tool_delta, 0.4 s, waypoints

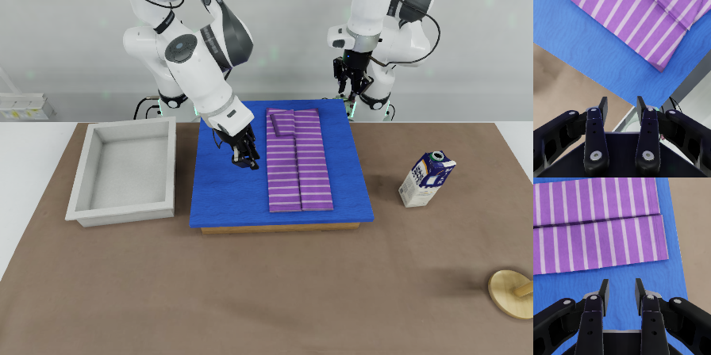R -27 667 530, 38 92 -4, -9 -1 -100, 32. L 254 664 797, 0 100 1, -60 -1 80, 42. Camera 882, 1 81 58, 100 -1 0

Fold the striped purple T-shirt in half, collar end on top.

R481503508505503489501 L507508512500502509499
